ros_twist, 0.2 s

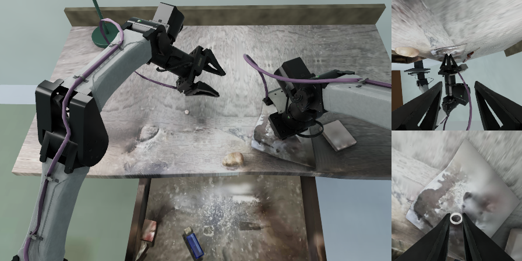R 401 -155 19, 18 9 -98, 44 -90 0, 20. L 469 22 138, -9 -83 -55, 95 -24 22, 56. Camera 19 29 672, 50 7 -86, 5 -100 -5

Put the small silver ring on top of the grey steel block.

right_twist: {linear: {x: 0.000, y: 0.002, z: 0.021}, angular: {x: 0.01, y: -0.02, z: 0.00}}
right_gripper: {position: 0.017}
left_twist: {linear: {x: 0.000, y: 0.000, z: 0.000}, angular: {x: 0.00, y: 0.00, z: 0.00}}
left_gripper: {position: 0.056}
